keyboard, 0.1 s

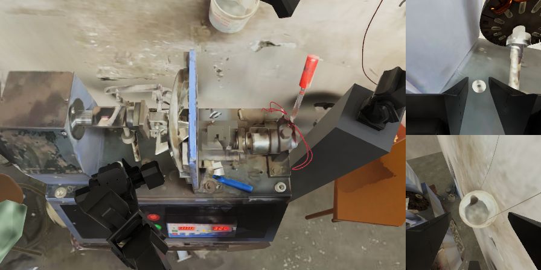R 119 475 476, -67 65 36, 48 0 88, 86. L -201 740 177, -32 50 81, 93 0 37, 30. Camera 757, 0 95 32, 100 0 0

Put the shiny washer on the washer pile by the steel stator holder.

L> x4
